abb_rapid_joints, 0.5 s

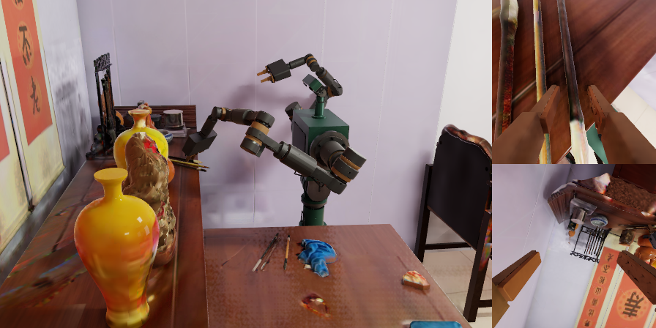R joints 145 43 101 119 126 -65 12, 188 -501 531, 94 1 -35, -13 95 -30, 72. L joints -34 89 21 -76 -112 50 -30, 574 9 260, 41 -40 -82, -68 -73 1, 26. Camera 523 1836 893, -10 -93 -34, -99 11 0
T_ROB_R: MoveAbsJ [145.2,42.7,101.3,119.3,125.6,-65.1,12.3], vmax, fine, tool0;
T_ROB_R: g_MoveTo 72.0;
T_ROB_L: MoveAbsJ [-33.6,89.3,21.1,-75.5,-111.7,49.8,-29.5], vmax, fine, tool0;
T_ROB_L: g_MoveTo 25.8;

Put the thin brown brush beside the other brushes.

T_ROB_L: MoveAbsJ [-36.2,86.9,19.7,-78.5,-112.5,51.8,-30.1], vmax, fine, tool0;
T_ROB_L: g_MoveTo 19.3;
